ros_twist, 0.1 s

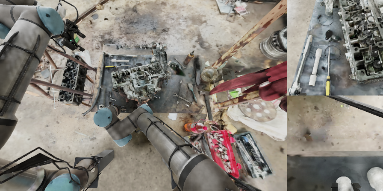R 406 131 41, 34 0 -94, 0 100 0, 19. L 710 297 306, 7 -48 -88, -99 -13 0, 87. Camera 256 -36 792, 31 -1 -95, 2 -100 2

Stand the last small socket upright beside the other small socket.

right_twist: {linear: {x: -0.003, y: 0.002, z: -0.027}, angular: {x: 0.00, y: 0.00, z: 0.00}}
right_gripper: {position: 0.000}
left_twist: {linear: {x: 0.000, y: 0.000, z: 0.000}, angular: {x: 0.00, y: 0.00, z: 0.00}}
left_gripper: {position: 0.088}
